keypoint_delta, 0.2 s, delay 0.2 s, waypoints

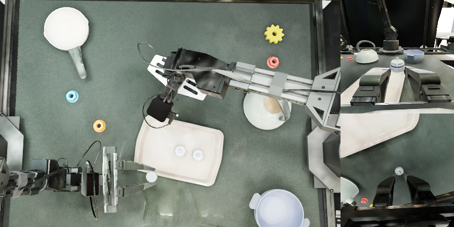R 49 824 172, 1 100 1, -87 1 50, 22. L -24 761 -62, 100 -8 0, 0 0 -100, 24. Camera 856, 3 99 11, 100 -3 0

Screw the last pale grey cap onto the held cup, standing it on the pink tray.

R500514499496500503504500498 L500499501500502509500502491
